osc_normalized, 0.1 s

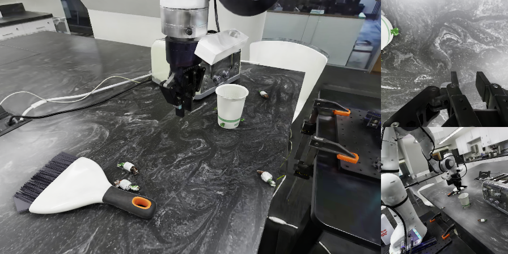R 511 186 112, 1 1 -100, 16 99 1, 29. Camera 305 581 385, 35 -73 -59, -90 -43 0

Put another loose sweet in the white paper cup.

[0.026, 0.052, -0.014, 0.002, 0.003, -0.006, 0.32]
